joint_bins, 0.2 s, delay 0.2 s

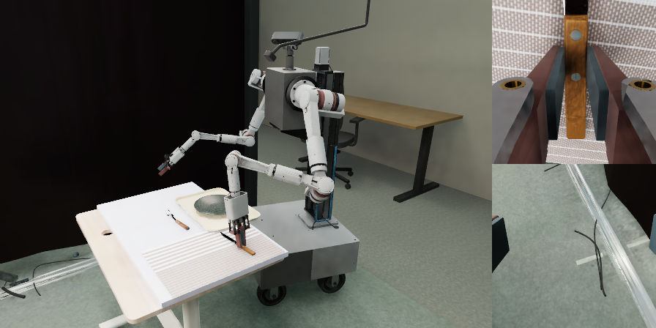R joints 111 -78 -87 -77 15 51 -7, 716 -402 -39, 75 -1 -66, 0 -100 0, 78. L joints -100 -49 106 -110 -37 111 40, 474 593 23, -7 14 -99, -90 -43 0, 13. Torso joints 454. Base. Head 45 49. Camera 793 1737 773, -27 -90 -34, -96 28 0

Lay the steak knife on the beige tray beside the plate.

128 128 128 128 128 128 128 255 123 131 123 122 121 139 127 0 128 128 128 128 128 128
